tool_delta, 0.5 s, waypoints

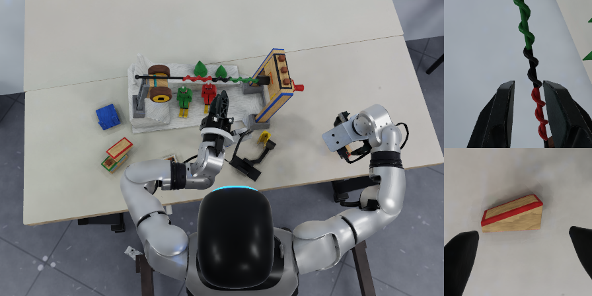R 322 946 330, -8 100 4, -44 -7 89, 76. L -4 821 393, 15 1 99, -46 88 6, 24. Camera 1013, 0 95 31, 100 0 0

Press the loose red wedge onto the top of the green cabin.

R492489503510495500501 L500501500500499499501
